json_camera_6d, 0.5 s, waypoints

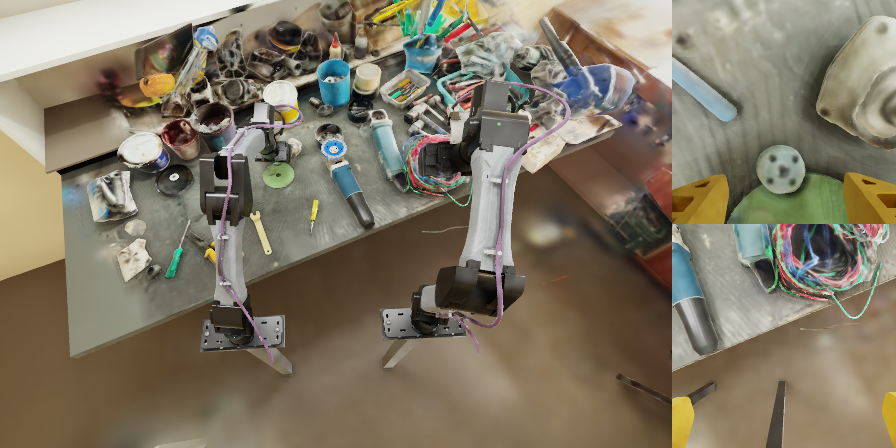R 249 -128 768, -2 4 100, 100 -4 2, 93. L -195 -220 1138, 6 6 100, 100 5 -6, 54. Camera 925, -2 -48 -88
{"right": {"position": [0.249, -0.128, 0.768], "rotation": [-0.036, -0.998, 0.041, 0.999, -0.035, 0.021], "gripper": 0.093}, "left": {"position": [-0.195, -0.220, 1.138], "rotation": [0.052, -0.997, 0.054, 0.997, 0.049, -0.058], "gripper": 0.054}}

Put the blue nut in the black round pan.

{"right": {"position": [0.249, -0.128, 0.768], "rotation": [-0.036, -0.998, 0.041, 0.999, -0.036, 0.021], "gripper": 0.093}, "left": {"position": [-0.194, -0.210, 1.155], "rotation": [0.049, -0.996, 0.073, 0.997, 0.045, -0.055], "gripper": 0.054}}
